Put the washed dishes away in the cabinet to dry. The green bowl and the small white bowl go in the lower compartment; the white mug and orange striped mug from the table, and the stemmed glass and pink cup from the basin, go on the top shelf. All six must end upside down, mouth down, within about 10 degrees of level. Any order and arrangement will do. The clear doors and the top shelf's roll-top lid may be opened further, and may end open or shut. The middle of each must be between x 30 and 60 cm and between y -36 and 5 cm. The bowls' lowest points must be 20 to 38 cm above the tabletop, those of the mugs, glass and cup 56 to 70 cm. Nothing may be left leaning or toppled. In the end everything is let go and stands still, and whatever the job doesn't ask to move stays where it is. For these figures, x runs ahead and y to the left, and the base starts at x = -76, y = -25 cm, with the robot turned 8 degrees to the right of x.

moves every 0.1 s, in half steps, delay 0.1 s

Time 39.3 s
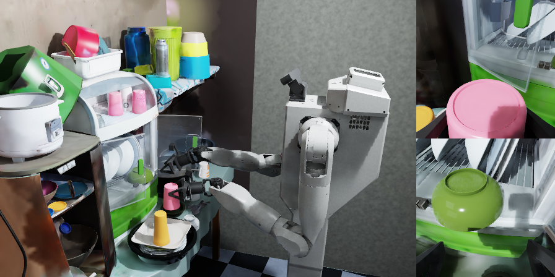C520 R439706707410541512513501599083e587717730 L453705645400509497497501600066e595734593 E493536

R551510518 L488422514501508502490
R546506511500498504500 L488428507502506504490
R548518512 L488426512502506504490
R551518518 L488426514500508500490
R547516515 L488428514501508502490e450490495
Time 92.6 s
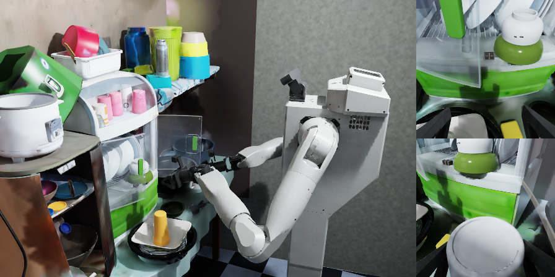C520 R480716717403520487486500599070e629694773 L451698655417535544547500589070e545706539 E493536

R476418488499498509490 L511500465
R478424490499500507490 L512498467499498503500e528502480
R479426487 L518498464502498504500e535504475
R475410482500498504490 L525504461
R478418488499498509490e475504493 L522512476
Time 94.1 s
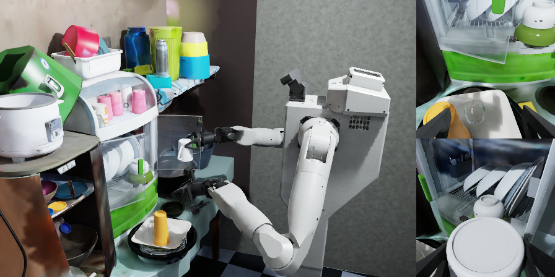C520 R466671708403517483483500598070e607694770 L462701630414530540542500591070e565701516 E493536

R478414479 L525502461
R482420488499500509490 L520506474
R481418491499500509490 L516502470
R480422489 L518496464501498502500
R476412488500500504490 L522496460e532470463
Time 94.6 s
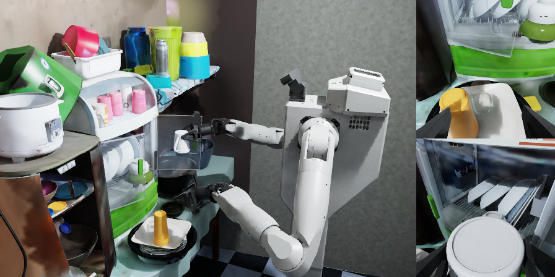C520 R462659705403517482481499598070e598694768 L466701624413529540541500591070e571697511 E493536

R482420488499498507490 L521508472e529480475
R483422490499498507490 L520508476500500500500
R480424489 L520502474
R477412486 L517496467
R482424488499500507490 L514500477
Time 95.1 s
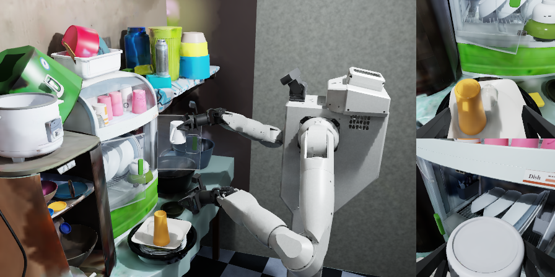C520 R457645701403517480480499598070e587690765 L471702616412528539540500591070e577692504 E493536

R486422486499500507490 L515502483501500502500
R480424489e451452503 L514498481
R476410488e444440506 L515500479
R482416492500500506490 L510498483
R483412496499500509490 L510496487
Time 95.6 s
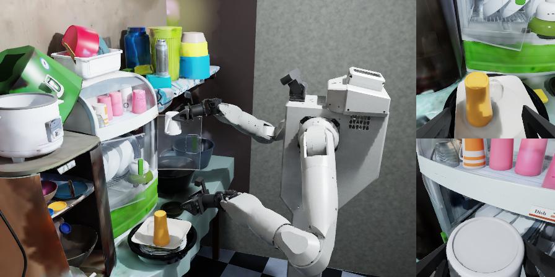C520 R452631697404516479479500598070e575683763 L474703611412527538540500592070e580685498 E493536

R481422491 L510498487
R475418482e452436500 L511498485e512482488
R484430487e469434515 L507498491e510490494
R488424492500498506490e471434514 L510500492
R483424507500502506490 L510498492501500502500
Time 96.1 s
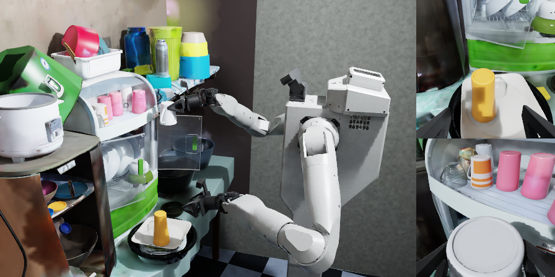C520 R448618692404516477476500597070e566673763 L475703607412527538540500592070e582681495 E493536

R483432505500504504490 L508496492
R490450496e482452508 L504496494
R492458486e488448514 L504494494
R492452497 L504492494
R492450512499504507490 L505494496
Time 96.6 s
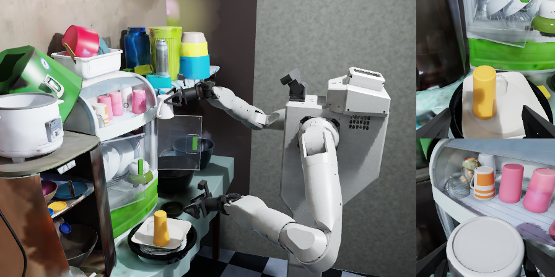C520 R444609690404516477476499597070e561662764 L477704605412527538540500592070e583679494 E493536

R493458509499502507490 L503494497
R493470503e500460515 L501494497
R496474500e501456519 L502494499
R498462505 L502494499
R495454515499504507490 L503492497
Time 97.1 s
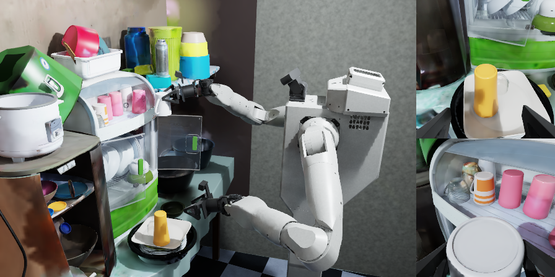C520 R442607689404516476476499597070e560657765 L477704604412527538540500592070e584678493 E493536

R497466508498504505490 L503492497
R498478505e501474508 L502494499
R500482500e501476508 L501494502
R502474504 L501494502
R502472510 L501494502
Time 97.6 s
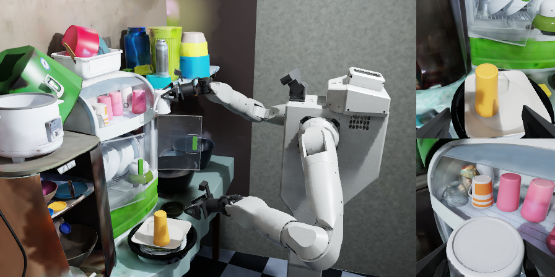C520 R441605690404515477477500597070e560654766 L478704604411527538540501592070e584676492 E493536

R502478510 L499492503
R500488506 L501494502
R501492502 L500494500
R500492500 L500496500
R500494500
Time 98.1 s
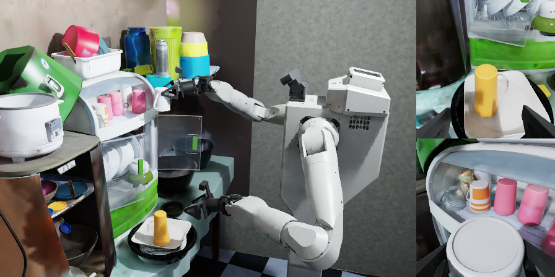C520 R441602691403513478478500598070e560653766 L478703604411526538540500592070e584676492 E493536

hold
hold
hold
R489500500
R477502503500496500490
R453504507500494500490
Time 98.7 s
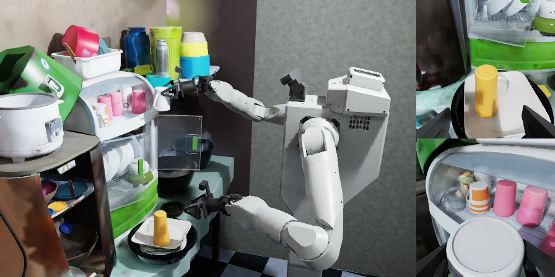C520 R440602691404513477477499597070e559652766 L478703604411526538540500592070e584676492 E493536

R435504510500494500490
R426502500e469476478
R428500489e464476470
R431496479
R430494473
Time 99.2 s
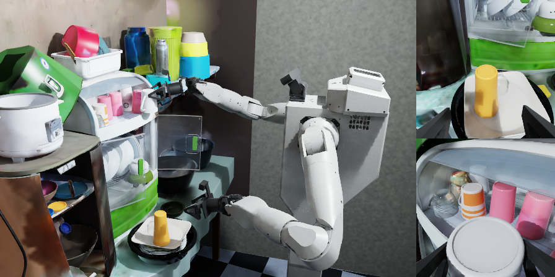C520 R423604693404513476475499597070e553649761 L478703604411526538540500592070e584676492 E493536

R431500470
R429502471
R431500475
R432498476
R444506480
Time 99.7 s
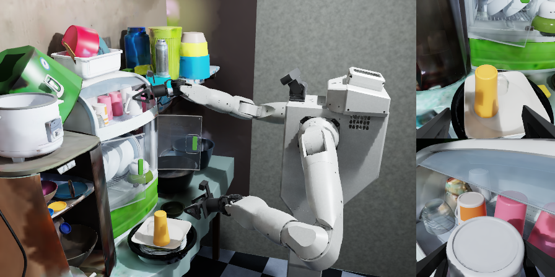C520 R407606688404513475475499597070e544646751 L478703604411526538540500592070e584676492 E493536

R457514481
R466530482
R469542487e486520471
R469536487e484518468
R466532486
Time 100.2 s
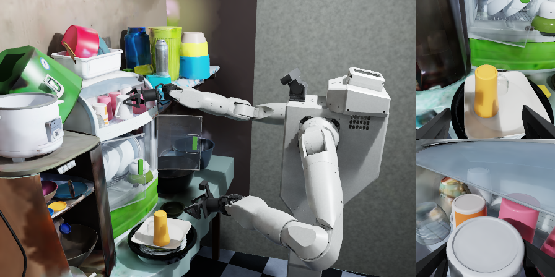C520 R396612685404512476475498597070e539646743 L478703604411526538540500592070e584676492 E493536

R477518486
R481500486
R479494487
R481494491
R485498491
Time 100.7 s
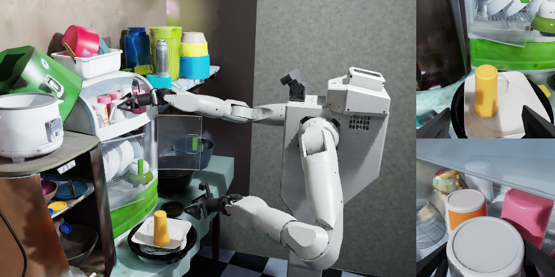C520 R391616683404513476475499597070e536647738 L478703604411526538540500592070e584676492 E493536

R489502489
R490500491
R492508492
R495512493
R498510494
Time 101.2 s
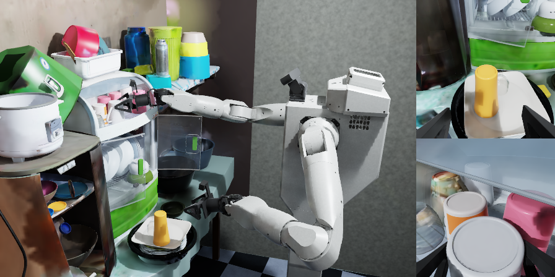C520 R389616682404512475475499597070e535646736 L478703604411526538540500592070e584676492 E493536

R498514496
R498516496
R498516496
R498514496
R498514496
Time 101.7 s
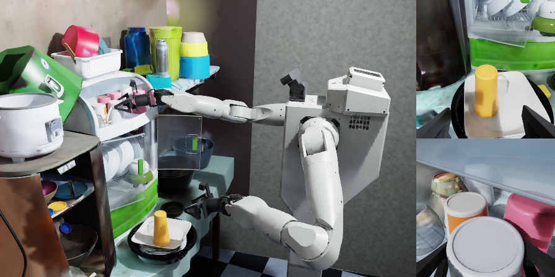C520 R388616682404511475475499597070e535646736 L478703604411526538540500592070e584676492 E493536

R498514496
R498510496
R499504498
hold
R501500497501498497518
R501500497501498497518
R500498500500500500514
hold
R509500511
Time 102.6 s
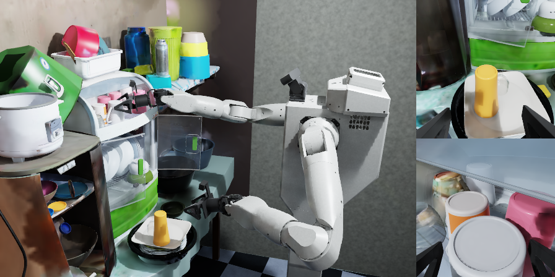C520 R388616682404512474474499597086e535646736 L478703604411526538540500592070e584676492 E493536

R519498520
R543500525
R558504536
R568504534
R571504529
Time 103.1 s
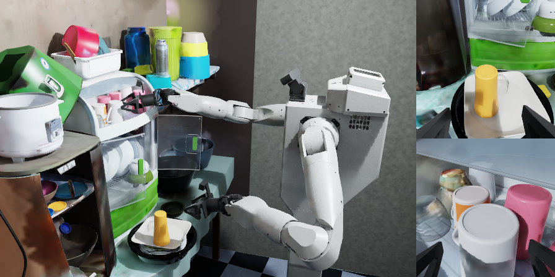C520 R397616684404511474474498596086e540649743 L478703604411526538540500592070e584676492 E493536

R575504519
R574506517e540538540
R573510513e541540535
R570518508501498497500
R568528491503494497500
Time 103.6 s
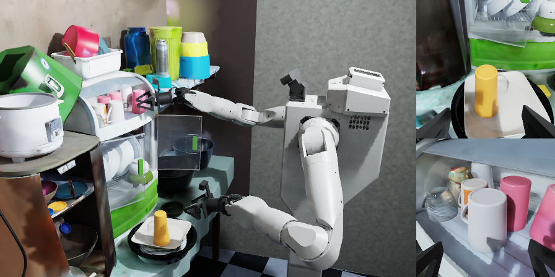C520 R415615688404511474474499596086e549657754 L478703604411526538540500592070e584676492 E493536

R564528487501492497500
R556534479499490498500
R551538477499490498500e531538513
R535552479499490498500e527540508
R522566480501488497500
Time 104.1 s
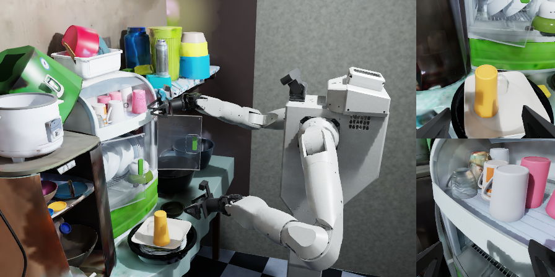C520 R429623682407512466466499594086e557664760 L478703604411526538540500592070e584676492 E493536

R515572483501486497500
R511572491500488500500
R510568494500488500500
R511570489501486497500
R511572489501484497500e522532500
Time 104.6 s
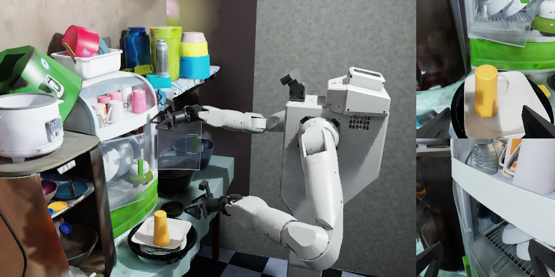C520 R433639676412513454454499589086e563671761 L478703604411526538540500592070e584676492 E493536

R508570492500486500500e521532498
R507578491499486498500
R507578486501484497500
R507568491502484499500
R507568495502484499500
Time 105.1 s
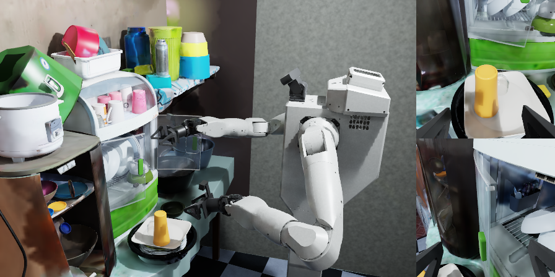C520 R436659671421514440439499579086e567677761 L478703604411526538540500592070e584676492 E493536

R507570495499484498500e512524493
R504572494499484498500e511528489
R506580489501484497500
R506572484502484499500
R506570484500484500500
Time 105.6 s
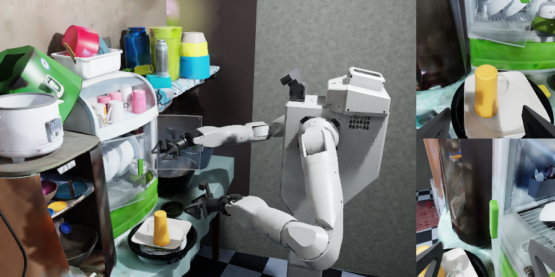C520 R437676669430515430429499571086e570682760 L478703604411526538540500592070e584676492 E493536

R505566487500484500500
R504570490501484497500
R505572487501484497500
R505570485500484500500e497526473
R506568482500486500500e496528469
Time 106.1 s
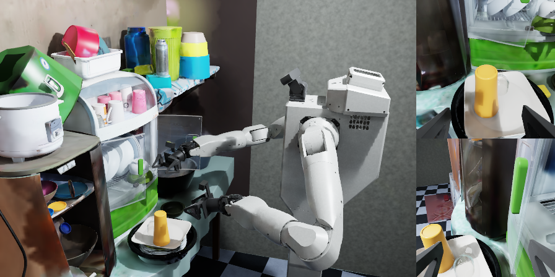C520 R439692666442516420419499559086e569685757 L478703604411526538540500592070e584676492 E493536

R507574480499486498500
R508570482501486497500
R504570483502488499500
R503566481500486500500
R502564480500488500500
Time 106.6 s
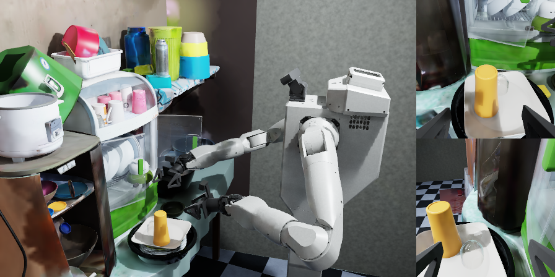C520 R441709661452516414412499548086e567690750 L478703604411526538540500592070e584676492 E493536

R502560480502490499500
R501534487e496516474
R499526487500496500500e498516475
R500530489497496499500
R501526491
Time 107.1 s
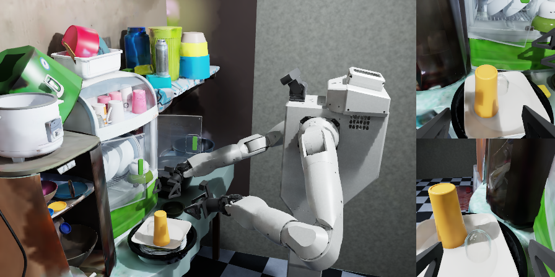C520 R441721658459517411409499542086e565694743 L478703604411526538540500592070e584676492 E493536

R502520488
R502520490500496500500
R501516491
R499514492
R499508492
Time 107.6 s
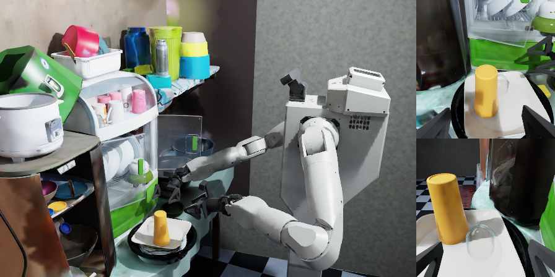C520 R441726655461517410408500540086e563695739 L478703604411526538540500592070e584676492 E493536

R499508492501498502500
R500510489
R500512489
R501508491500498500500
R500506494
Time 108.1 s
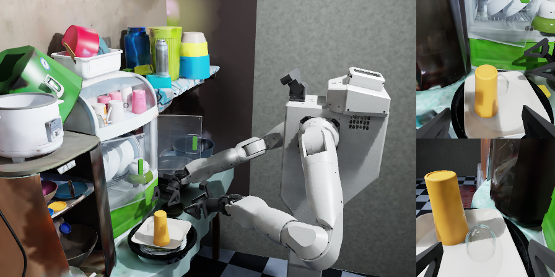C520 R440728653461516409408499539086e562696737 L478703604411526538540500592070e584676492 E493536

R501504497
hold
hold
hold
R499502492502498499490
R497504482502498499490
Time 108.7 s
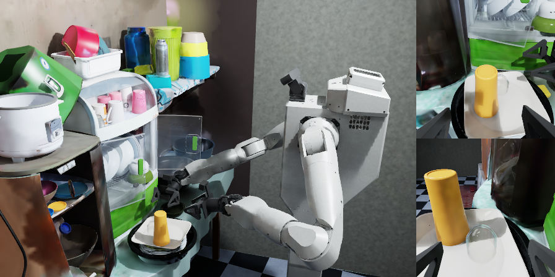C520 R440729652462517409408499538084e562696736 L478703604411526538540500592070e584676492 E493536

R493508462500500500494
R490508446
R489508442
R490506446
R488504460
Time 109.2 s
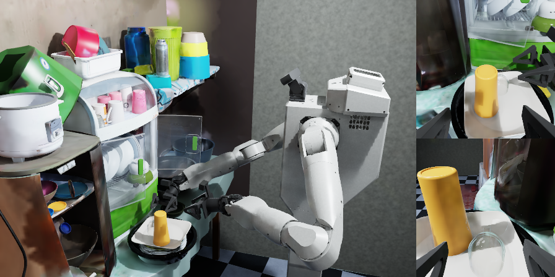C520 R439732643463517409407500538076e559697730 L478703604411526538540500592070e584676492 E493536

R487502469
R490502482
R491500484
R489496485
R492498490
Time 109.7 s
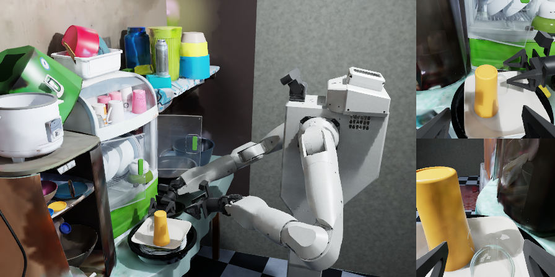C520 R437735636463517409408501538076e556698723 L478703604411526538540500592070e584676492 E493536

R493496488
R494496485
R494498490
R494496490
R492498490
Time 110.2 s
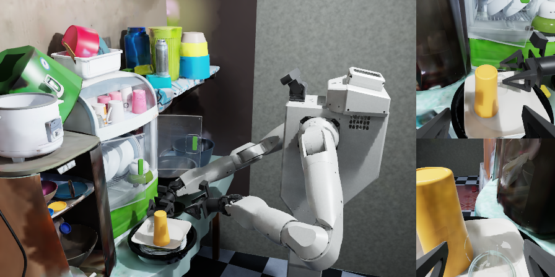C520 R436735634463517409407501538076e555698721 L478703604411526538540500592070e584676492 E493536

R492496490
R494496492
R498496494
R498496501
R496496502
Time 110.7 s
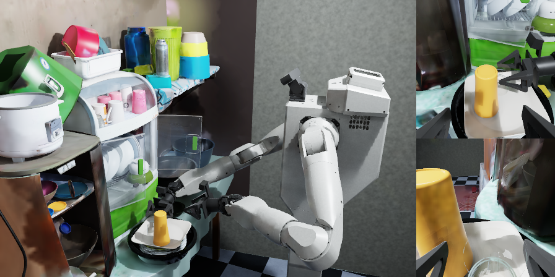C520 R435735632463517409407501538076e554698719 L478703604411526538540500592070e584676492 E493536

R496496502
R497496503
R498496501
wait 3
R500498500500500500464
R500496500500500500464
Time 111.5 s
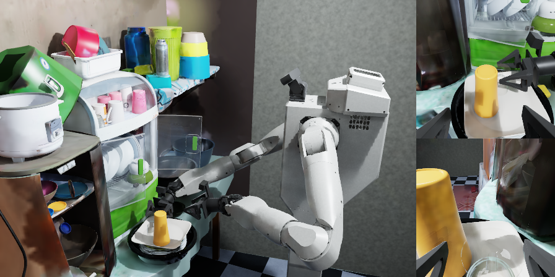C520 R435735632462517409408500538069e554698719 L478703604411526538540500592070e584676492 E493536

R500496500500500500477
R501498502500500500487
R500498500500500500487
R500496500500500500487
R500488500
R499478503
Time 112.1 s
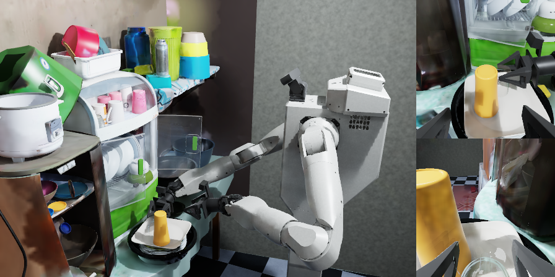C520 R435735632462517409408500538053e554697720 L478703604411526538540500592070e584676492 E493536

R498448505500504500490
R494424516500508500490
R487392527499514503490
R484378535497520503490
R490374532497524503490e523494549
